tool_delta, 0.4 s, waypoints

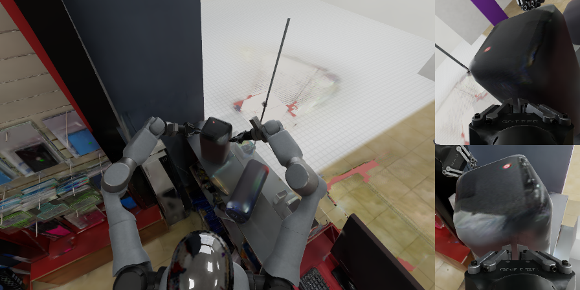R 92 910 794, -63 68 36, 58 11 80, 11. L -84 904 856, 77 50 40, 1 62 -79, 10. Camera 1143, 1 77 64, 100 -2 0

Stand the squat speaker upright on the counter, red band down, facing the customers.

R515493509503502499502 L518506520495504502502
